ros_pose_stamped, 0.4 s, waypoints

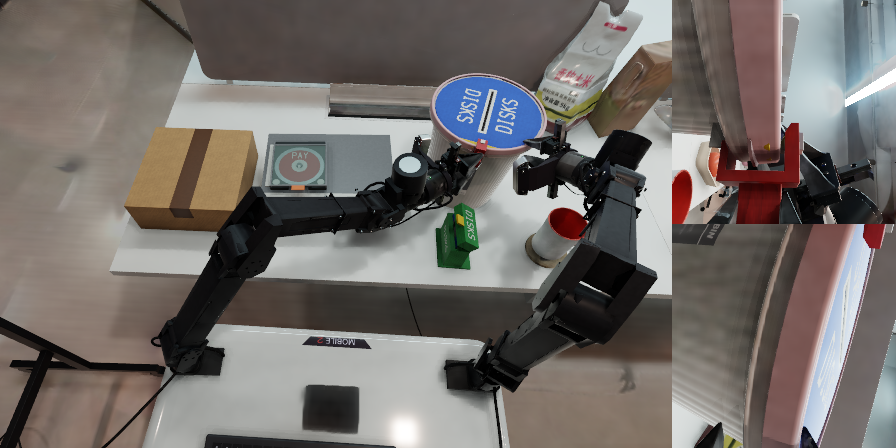R 412 -374 252, 77 48 -41, 34 24 91, 31. L 374 -264 256, 57 -82 2, -1 2 100, 20. Camera -186 -9 864, 54 3 -84, 6 -100 1
right_pose: {position: {x: 0.4120, y: -0.3743, z: 0.2515}, orientation: {x: 0.402, y: 0.739, z: 0.470, w: 0.269}}
right_gripper: {position: 0.0309}
left_pose: {position: {x: 0.3745, y: -0.2636, z: 0.2558}, orientation: {x: 0.668, y: 0.210, z: 0.212, w: 0.682}}
left_gripper: {position: 0.0195}

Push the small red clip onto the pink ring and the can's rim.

right_pose: {position: {x: 0.4111, y: -0.3743, z: 0.2489}, orientation: {x: 0.409, y: 0.738, z: 0.467, w: 0.264}}
right_gripper: {position: 0.0300}
left_pose: {position: {x: 0.3853, y: -0.2643, z: 0.2535}, orientation: {x: 0.669, y: 0.214, z: 0.212, w: 0.679}}
left_gripper: {position: 0.0002}
